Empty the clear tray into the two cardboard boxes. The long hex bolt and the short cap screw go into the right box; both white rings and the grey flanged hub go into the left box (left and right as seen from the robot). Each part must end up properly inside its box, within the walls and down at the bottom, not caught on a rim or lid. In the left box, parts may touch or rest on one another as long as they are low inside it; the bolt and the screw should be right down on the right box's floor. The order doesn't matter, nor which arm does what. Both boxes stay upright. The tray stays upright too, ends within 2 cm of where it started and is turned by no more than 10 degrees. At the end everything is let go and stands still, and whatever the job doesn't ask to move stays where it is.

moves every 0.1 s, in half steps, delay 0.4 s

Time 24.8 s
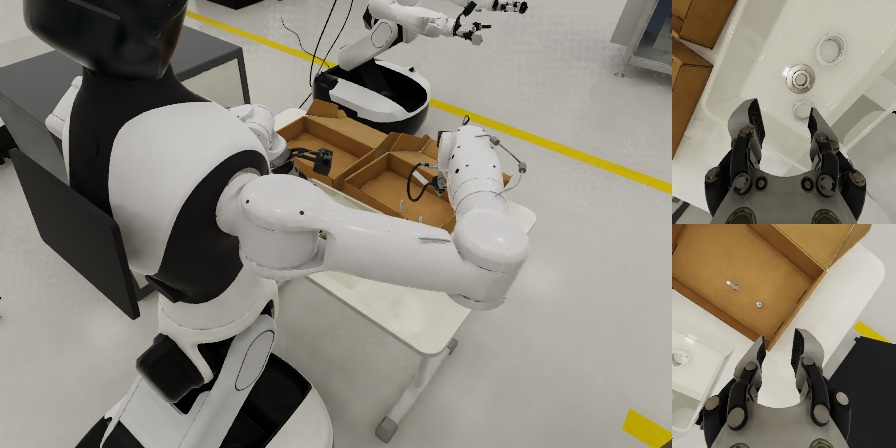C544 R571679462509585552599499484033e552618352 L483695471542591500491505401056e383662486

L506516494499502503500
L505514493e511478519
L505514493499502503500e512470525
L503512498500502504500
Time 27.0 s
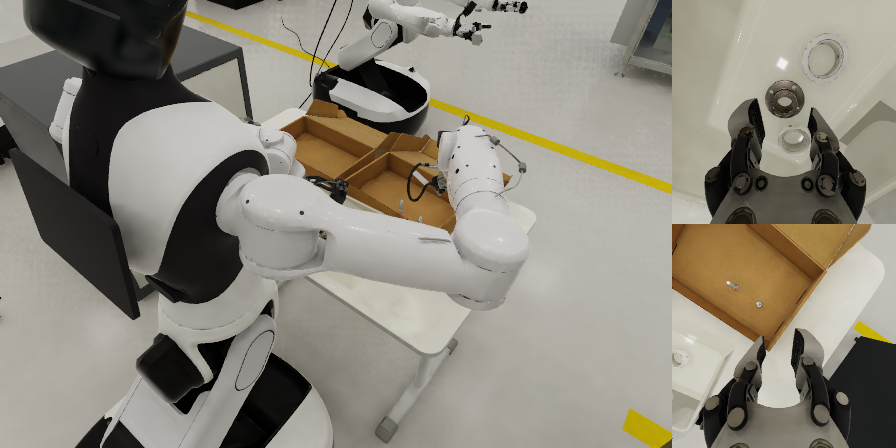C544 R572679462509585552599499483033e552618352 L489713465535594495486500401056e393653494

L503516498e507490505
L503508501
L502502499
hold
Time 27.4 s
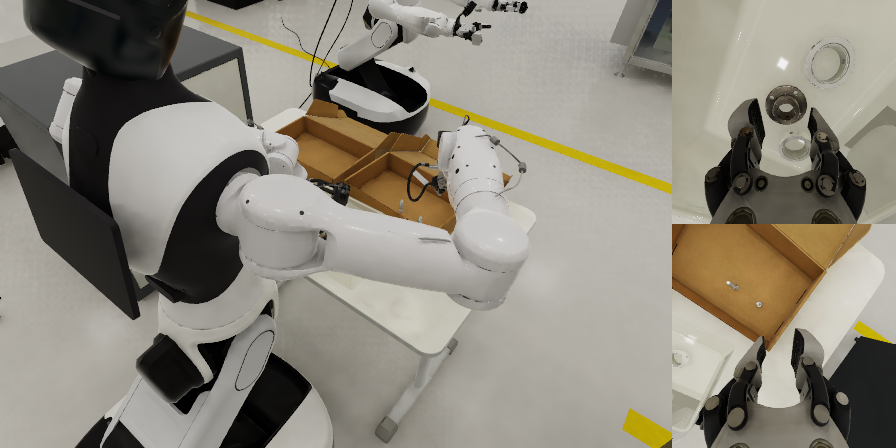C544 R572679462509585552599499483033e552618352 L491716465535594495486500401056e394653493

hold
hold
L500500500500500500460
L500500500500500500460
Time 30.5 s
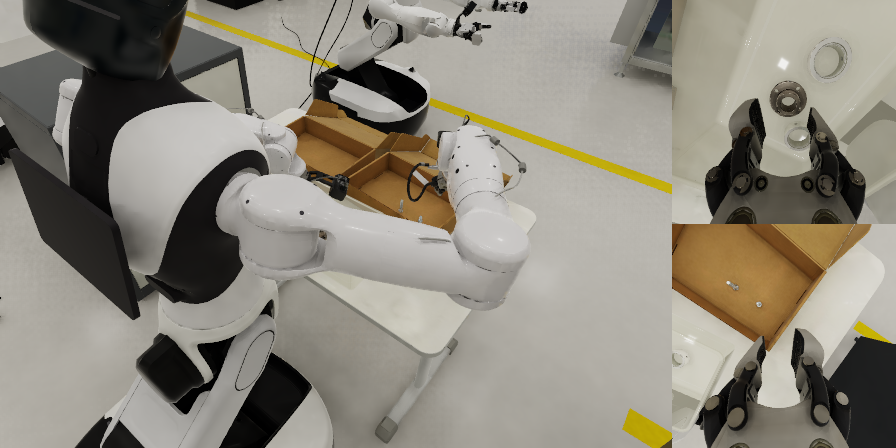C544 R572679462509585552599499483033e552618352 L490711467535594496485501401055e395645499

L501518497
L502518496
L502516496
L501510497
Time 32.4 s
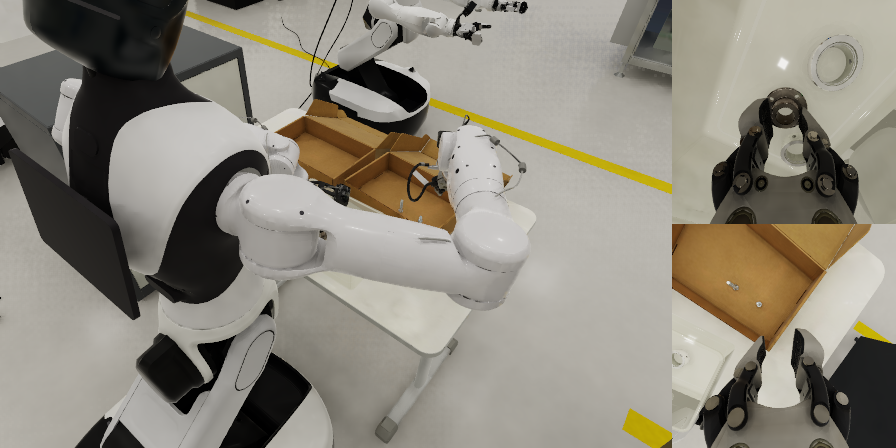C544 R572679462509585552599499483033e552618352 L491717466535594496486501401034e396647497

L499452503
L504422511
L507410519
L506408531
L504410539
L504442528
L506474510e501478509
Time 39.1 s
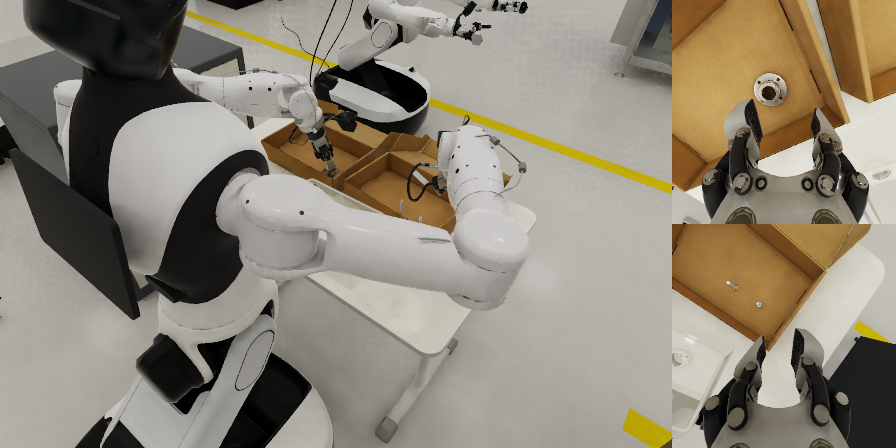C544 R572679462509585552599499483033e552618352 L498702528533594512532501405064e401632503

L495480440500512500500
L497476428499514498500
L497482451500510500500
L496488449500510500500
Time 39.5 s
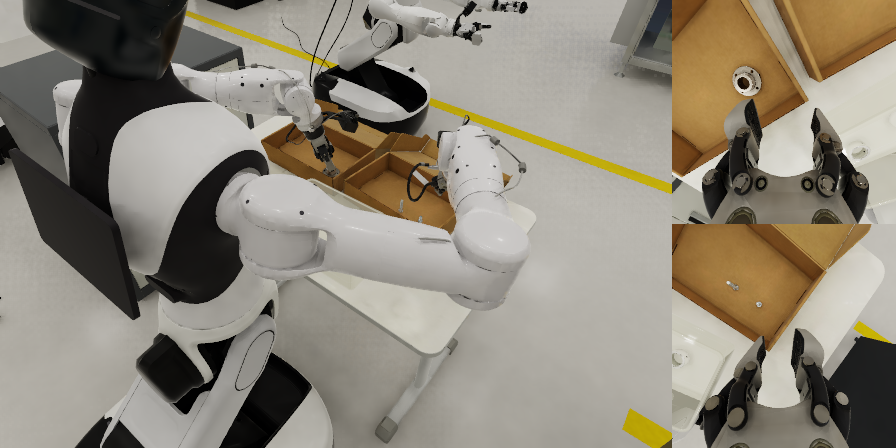C544 R572679462509585552599499483033e552618352 L497695515533594509525501403064e398630505

L498488437500512500500
L497488423500516500500
L497492446500510500500
L497496446500510500500
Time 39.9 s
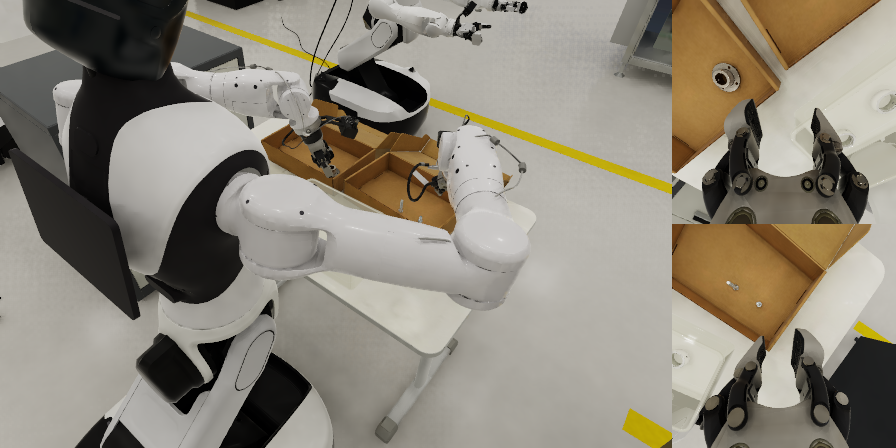C544 R572679462509585552599499483033e552618352 L497692504534594506518500402064e397629505

L495498436502512499500
L496500421500516500500
L496502445500512500500
L497504446500510500500
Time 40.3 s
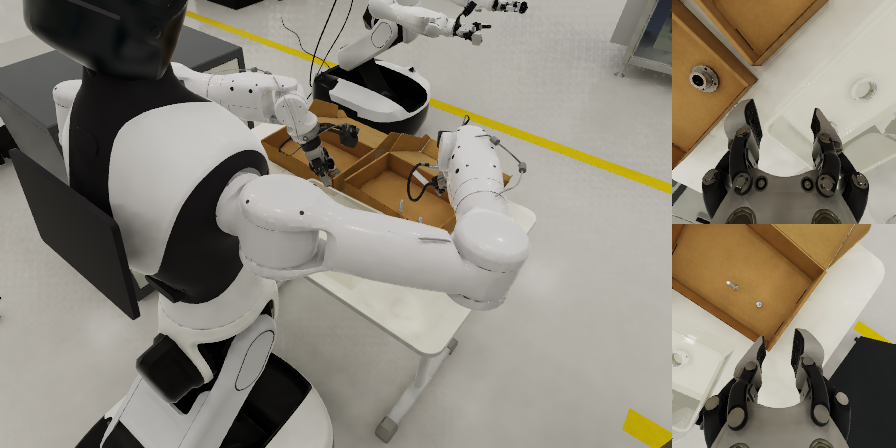C544 R572679462509585552599499483033e552618352 L497691492535594504510500400064e398629505

L497508435500510500500e520494498
L498512420498514501500e528494496
L496506449501510502500
L498512453501508502500
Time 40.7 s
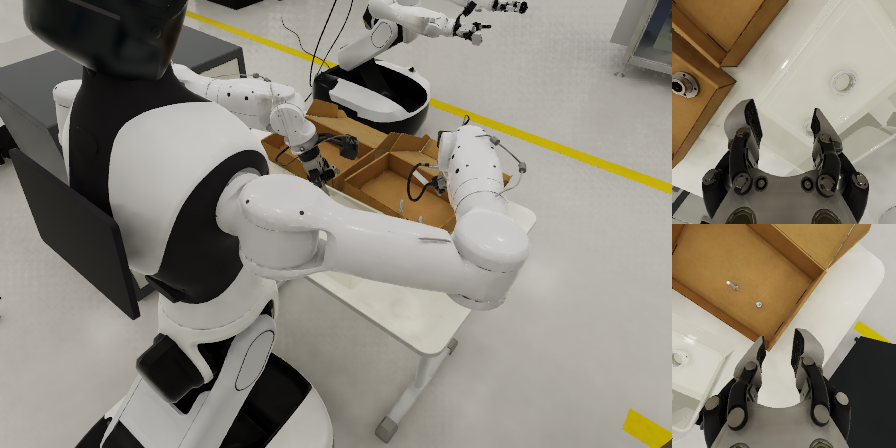C544 R572679462509585552599499484033e552618352 L496691480536593501502501400064e400630504

L500520444500510500500
L500526436500510500500
L496522449500508500500
L500522463500506500500
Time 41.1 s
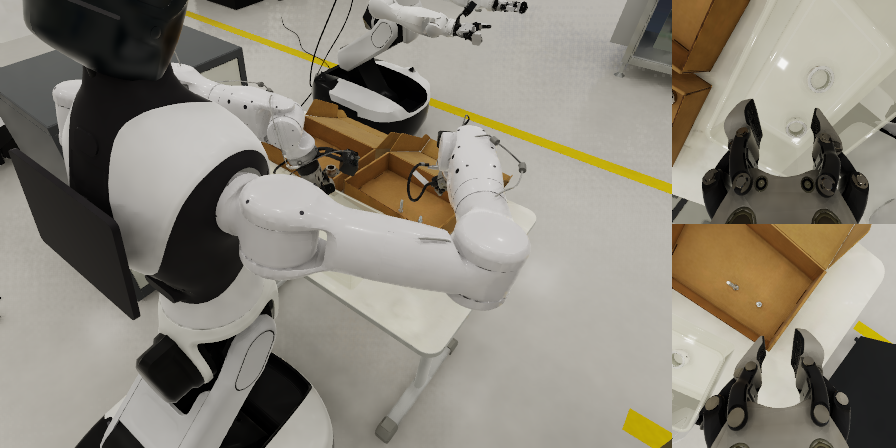C544 R572679462509585552599499484033e552618352 L496693468535594499495500400064e403630503

L501526478
L502526483499502503500
L500522488
L501516490
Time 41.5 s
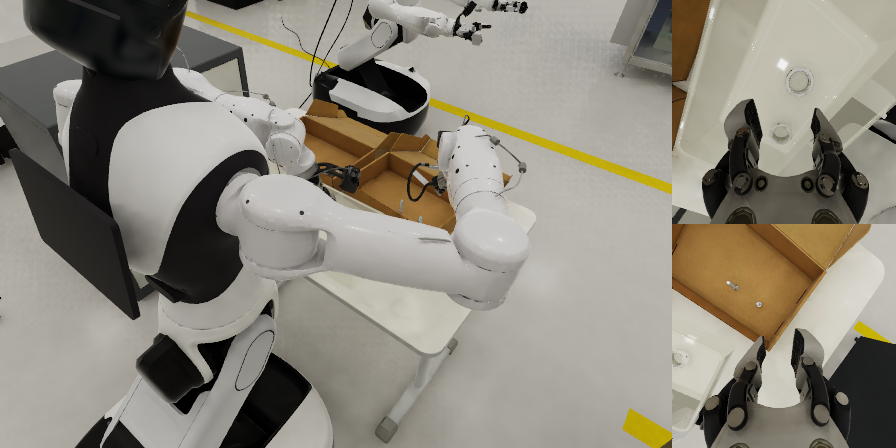C544 R572679462509585552599499484033e552618352 L496698458536593497489501401064e408633501

L500514493500502500500
L500512493
L500512493
L499512491
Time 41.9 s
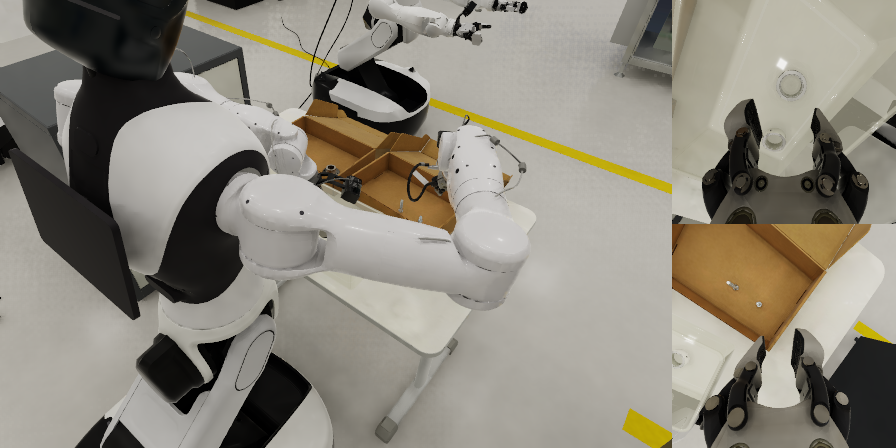C544 R572679462509585552599499484033e552618352 L497702454535594496487501401064e410635500

L500510496
L499504498
hold
hold
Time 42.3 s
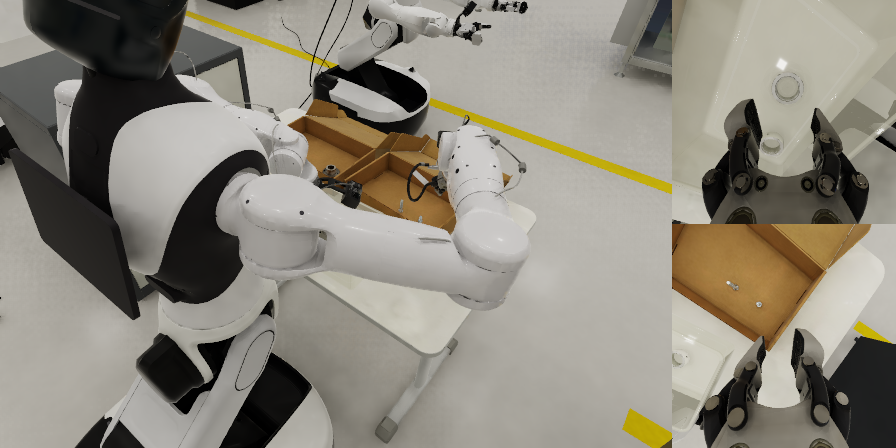C544 R572679462509585552599499484033e552618352 L497705453535594496486501401064e410636499

hold
L506520499
L512536497
L510542497
L508534498
L506528499
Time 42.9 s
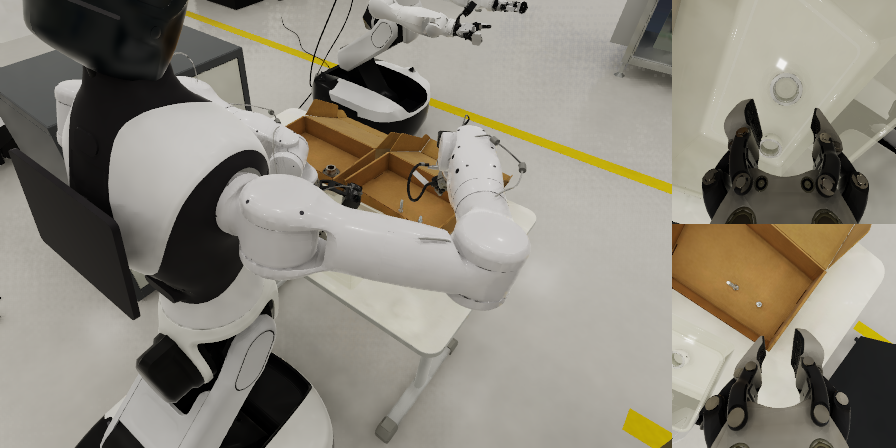C544 R572679462509585552599499484033e552618352 L498706452535594496487501401064e411637498

L506522499
L506518499
L504516500
L504516500
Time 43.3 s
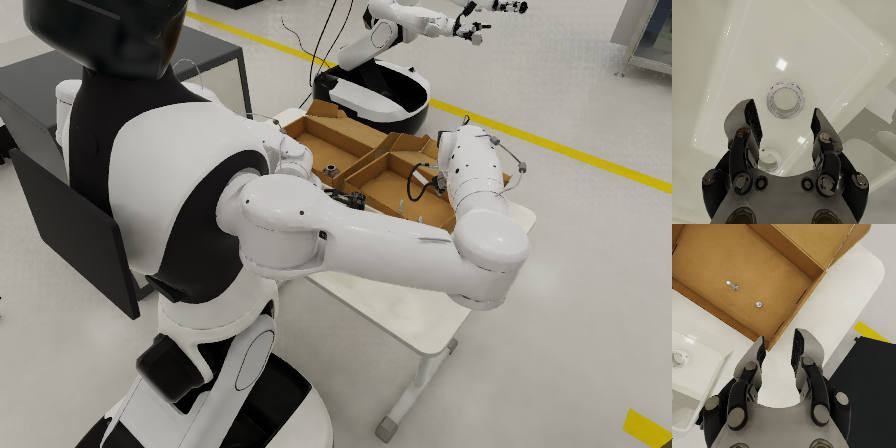C544 R572679462509585552599499484033e552618352 L500713452535594496487501401064e413640496

L504516500
L503514498
L500508500
hold
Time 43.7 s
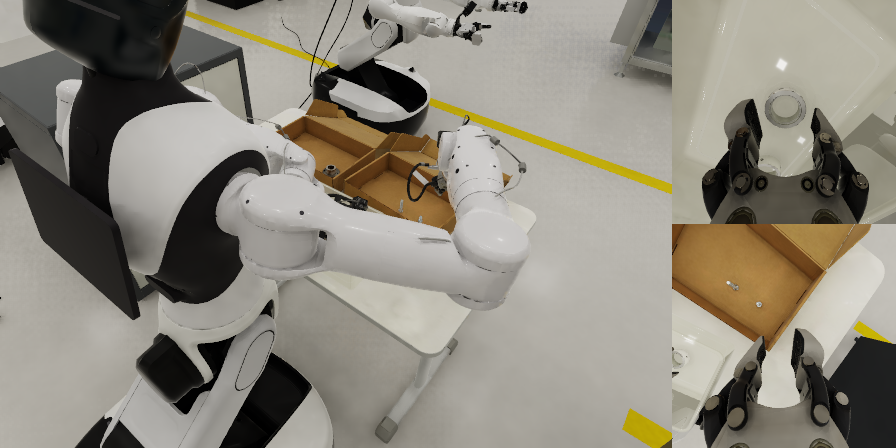C544 R572679462509585552599499484033e552618352 L501717452535594496487501401064e414642495

hold
hold
L500500500500502500460
L500500500500502500460
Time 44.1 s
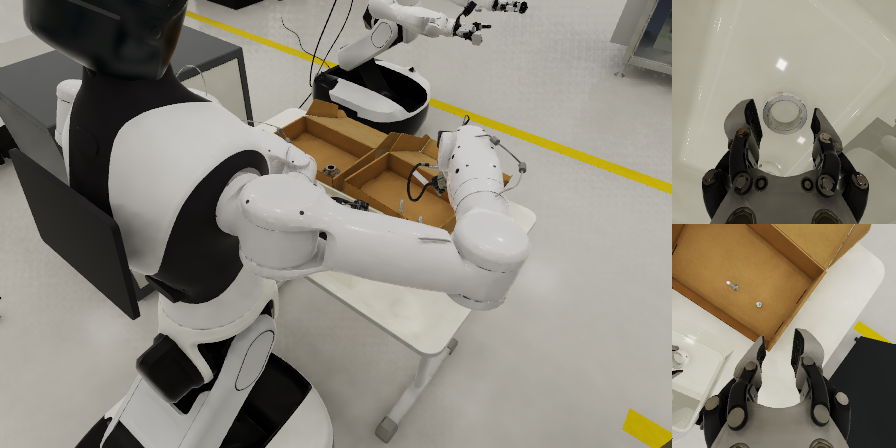C544 R572679462509585552599499484033e552618352 L502719452535594496487501401064e414642494

L501500502500500500460
L499500503500500500460
L499500503500500500460
L499500503500500500460
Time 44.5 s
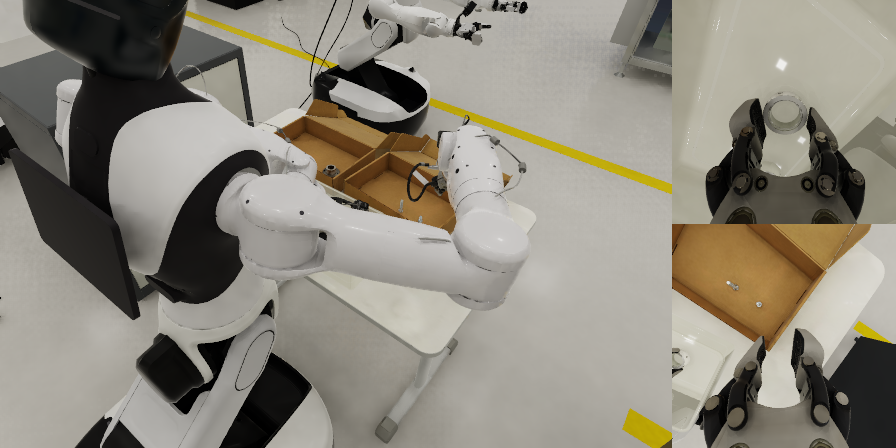C544 R572679462509585552599499484033e552618352 L502719451535594495486500401053e414642494

L499476503
L499452505
L504424511
L503414517
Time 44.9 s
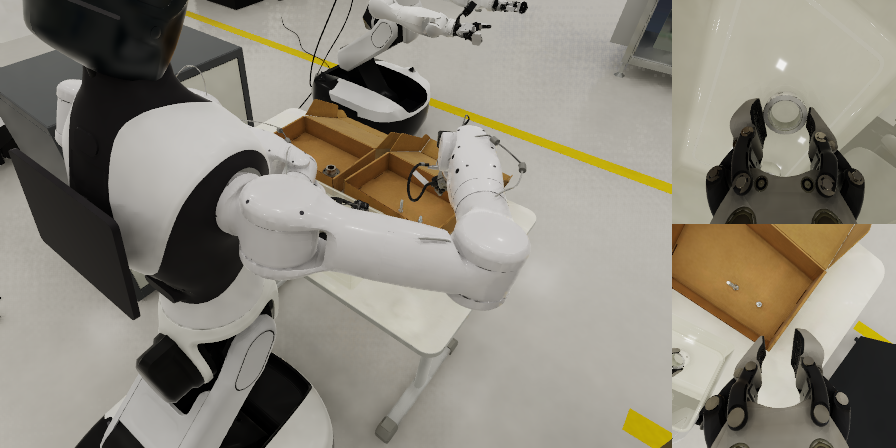C544 R572679462509585552599499484033e552618352 L502719451535594495486500401052e414642494

L501408530
L498410536
L501444525
L504478507
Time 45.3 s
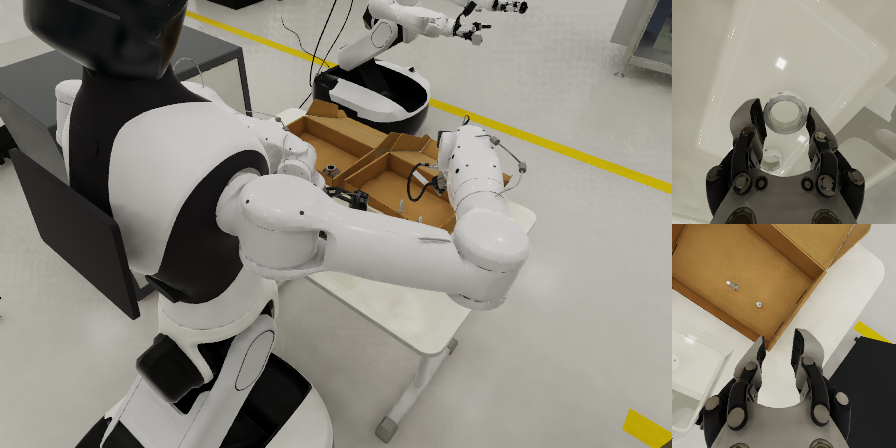C544 R572679462509585552599499484033e552618352 L501707453534594495486500401052e413637497

hold
hold
L494486526500496500490
L489474553500494500490
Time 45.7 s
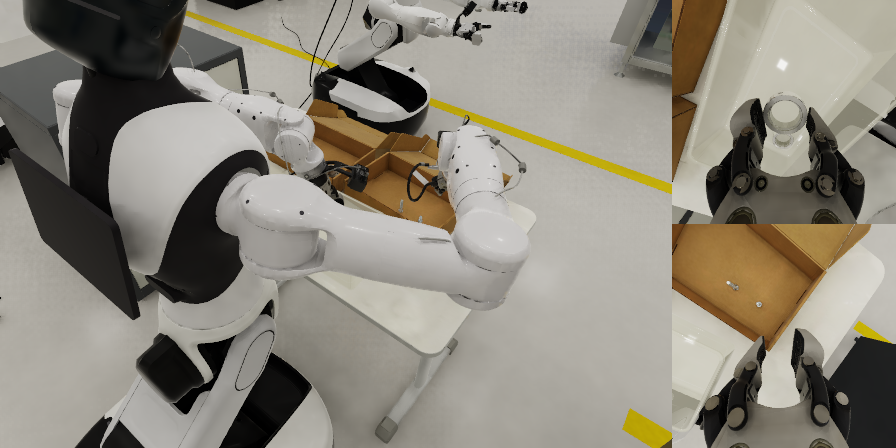C544 R572679462509585552599499484033e552618352 L501696458535594496486501401052e411631500

L492468565502492499490
L491474563500490500490
L489482569500490500490
L489486576500488500490
L492488553500490500490
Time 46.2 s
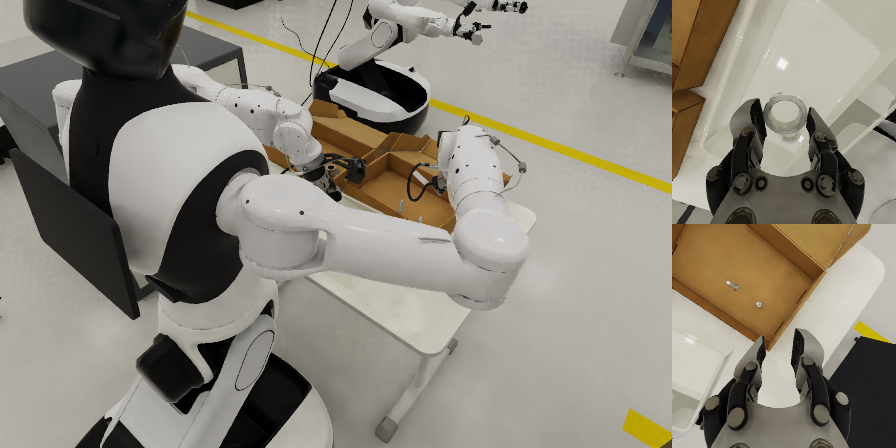C544 R572679462509585552599499484033e552618352 L499693466535594497489501401052e407630502

L492490553502488499490
L489492564499486498490
L488494579499484498490e469482511
L493494555500488500490e482482508
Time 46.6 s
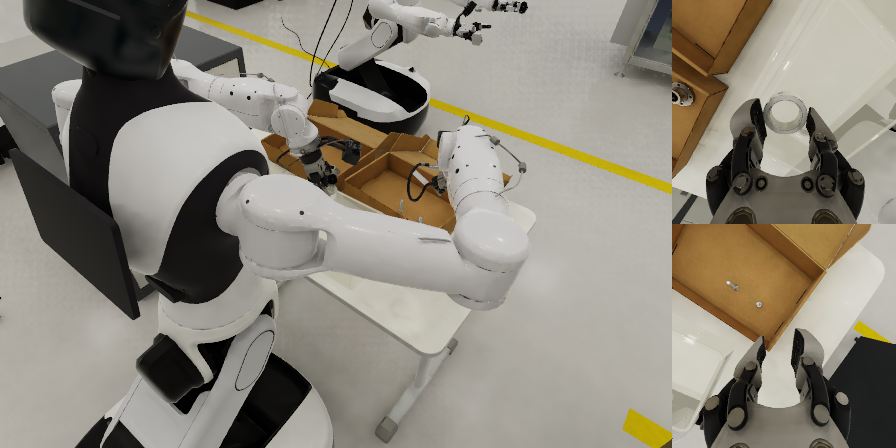C544 R572679462509585552599499484033e552618352 L497690479535594499496500400052e401627505

L491498556503488501490
L489500564502486499490
L485500578500482500490
L492498553500488500490
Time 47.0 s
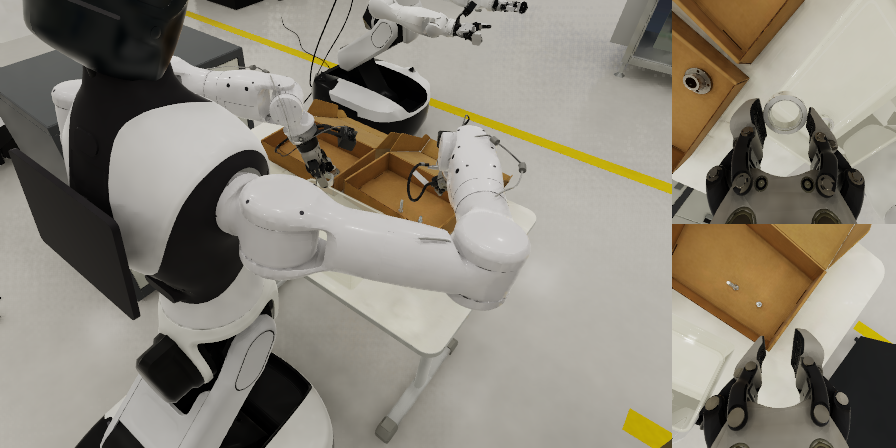C544 R572678462509585552599499484033e552618352 L495689491535594502505500400052e396625506

L492502553500488500490
L490506566500486500490
L486508580500482500490
L490506554500486500490
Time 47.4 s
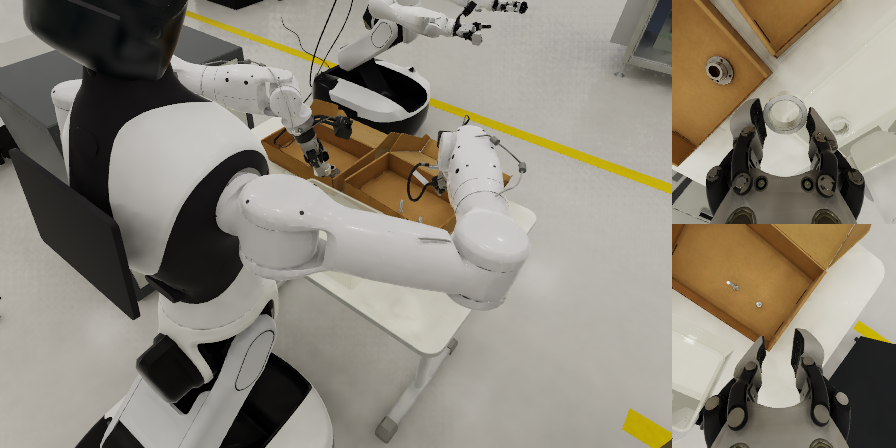C544 R572678462509585552599499484033e552618352 L492689503534594506515501401052e393624507

L490510550499488498490
L488514560499486498490
L483520575500482500490
L491514552500488500490
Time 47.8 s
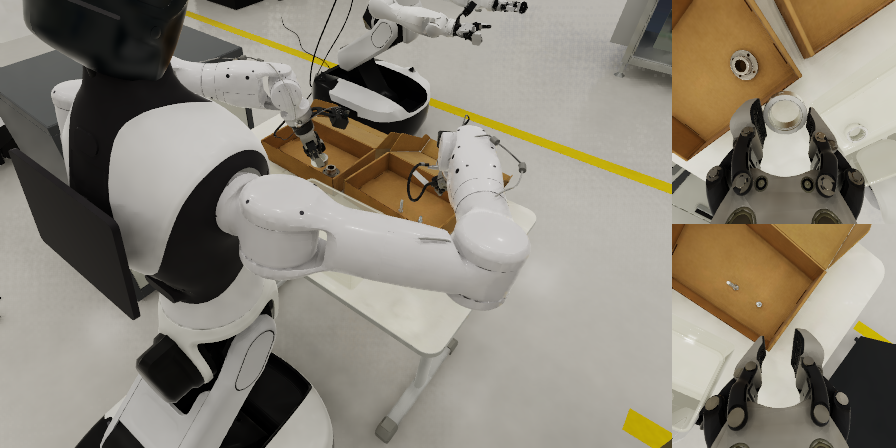C544 R572678462509585552599499484033e552618352 L490690514534594509523501403052e391624507

L490518550500488500490
L489526557500486500490
L486534568500484500490
L490524547500490500490
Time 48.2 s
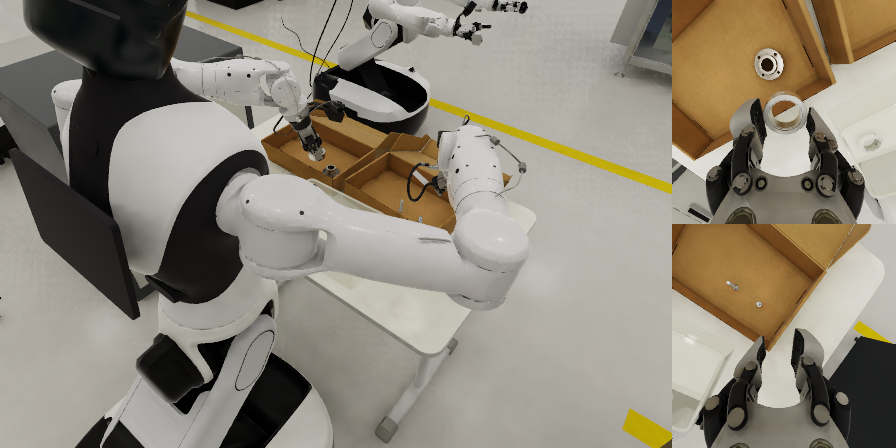C544 R572678462509585552599499484033e552618352 L488694527533594512533501405052e390625507

L491532540498490501490
L493544543500490500490
L489552548500488500490
L490538534498492501490
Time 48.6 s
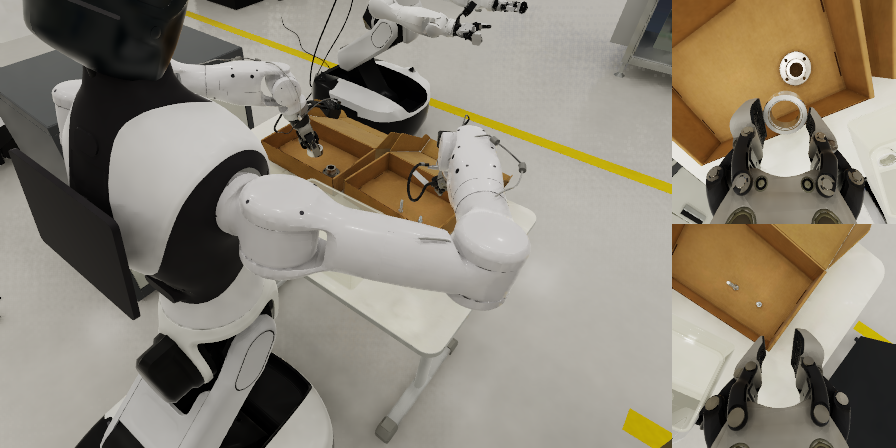C544 R572678462509585552599499484033e552618352 L486699538532594515541501409052e391627506

L494534522
L497534515500496500490
L495536512e508524491
L496530509e507522492
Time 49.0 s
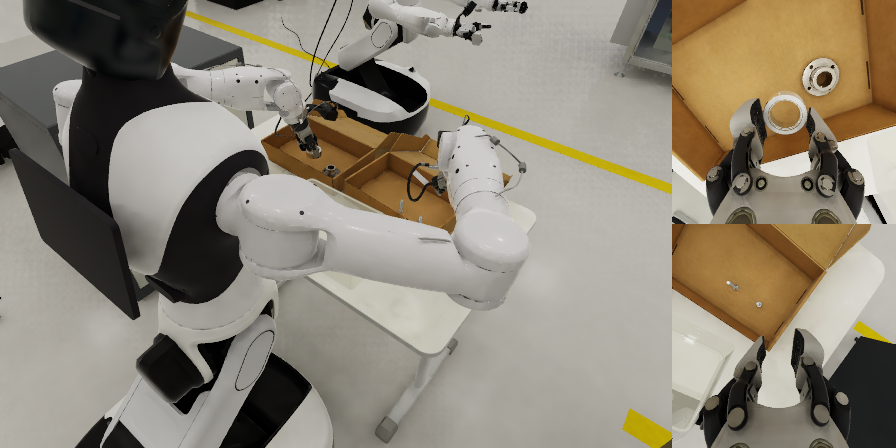C544 R572678462509585552599499484033e552618352 L484707546531594517546500411052e394630505

L499520505
L499516505
L499514503
L498516501
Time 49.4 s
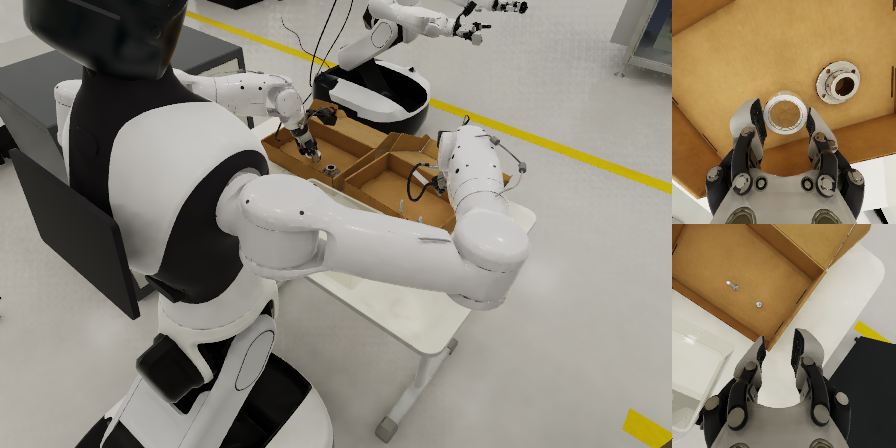C544 R572678462509585552599499484033e552618352 L484712548531594517547501412052e396633504

L498516501
L499516503
L499512503
L498508501
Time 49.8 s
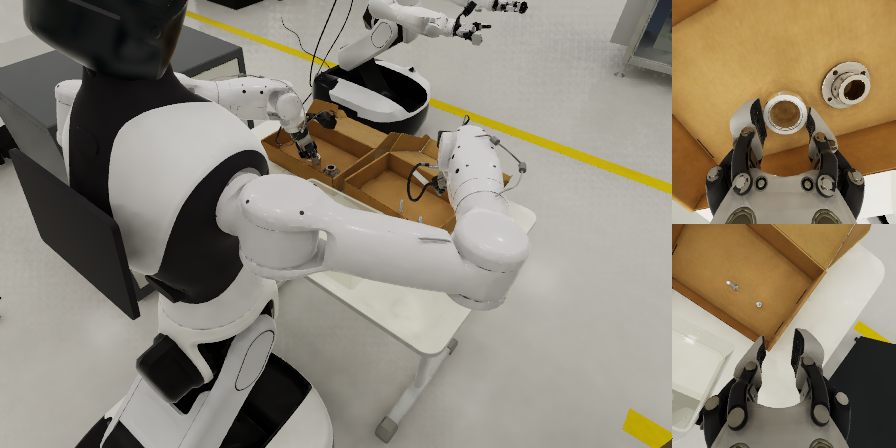C544 R572678462509585552599499484033e552618352 L484716549531594517547500412052e397635503

hold
hold
hold
hold
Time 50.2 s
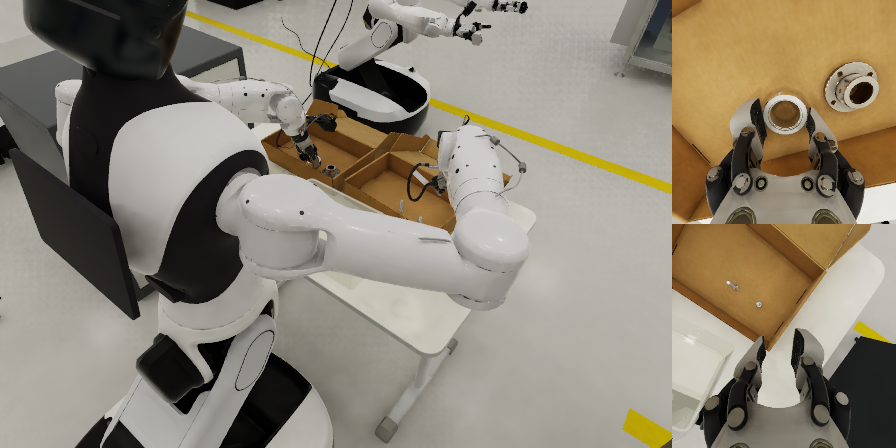C544 R572678462509585552599499484033e552618352 L484718549531594517548500412052e398635503

L500500500500498500514
L500498500500498500513
L499474494500500500512
L498448489
L500420472500512500500
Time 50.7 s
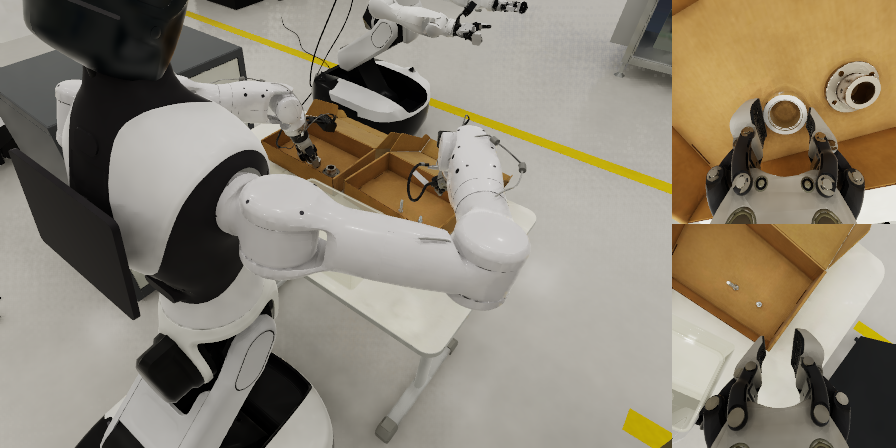C544 R572678462509585552599499484033e552618352 L484718549531594517548500412053e397635503

L500408452499524503500
L500416433499532503500
L498426425499536503500
L494446425499536503500
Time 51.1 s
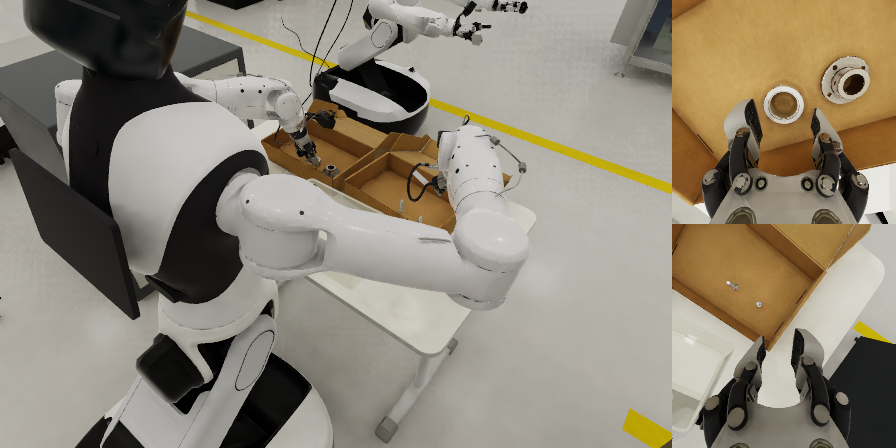C544 R572678462509585552599499484033e552618352 L482711547530594516546501411064e394632504

L495456431499534503500
L494472450499524503500
L496476449499524503500
L492476438499530505500
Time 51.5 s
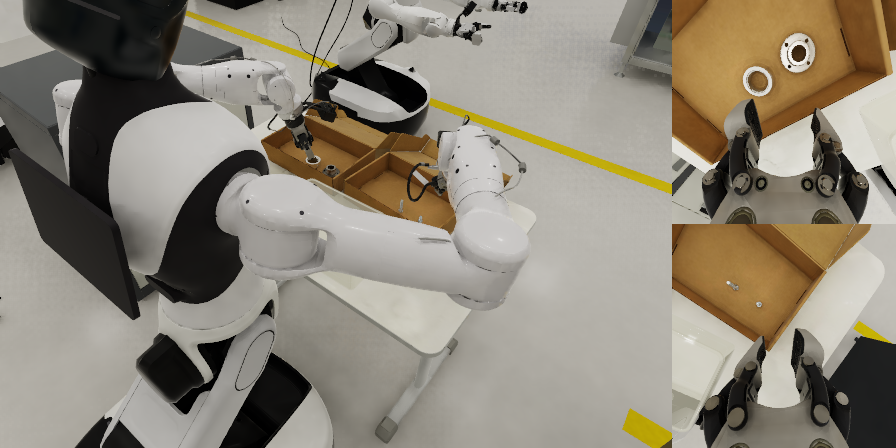C544 R572678462509585552599499484033e552618352 L482698534530595509526501404064e388627507

L496480454499522503500
L496482454499522503500
L491482441499530505500
L496486454499522503500
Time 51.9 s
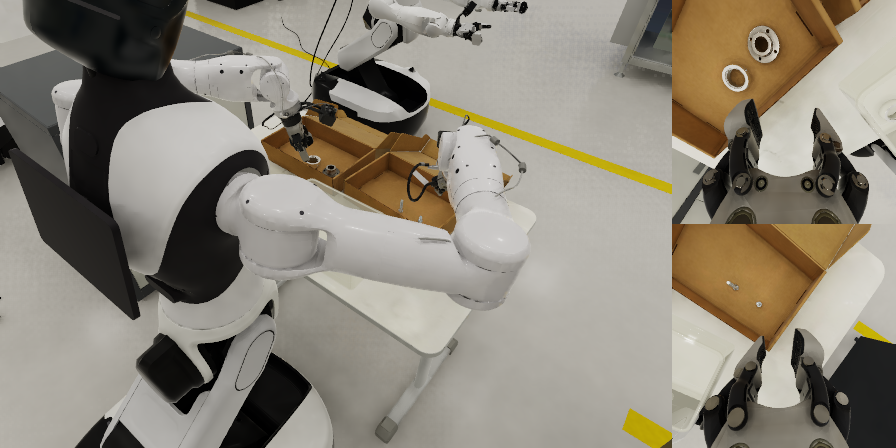C544 R572678462509585552599499484033e552618352 L480692522529596502507501400064e385624507

L496490454499522503500
L492490438498530504500
L495490452499522503500e502478503
L495494452499522503500e506476503
